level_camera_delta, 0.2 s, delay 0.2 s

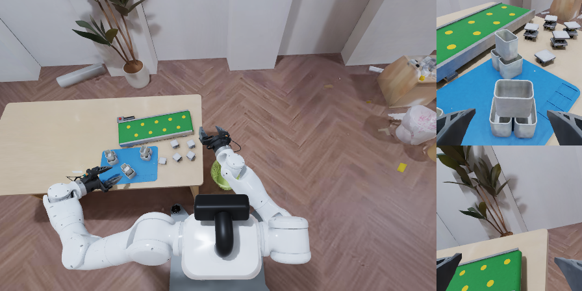R -48 1002 601, -40 21 89, 86 41 29, 85. L -518 1117 421, 57 53 62, 74 0 -68, 67. Camera 1227, -1 89 46, 100 1 0

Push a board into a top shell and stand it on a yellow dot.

R433509436484470474500 L500500500500500500499
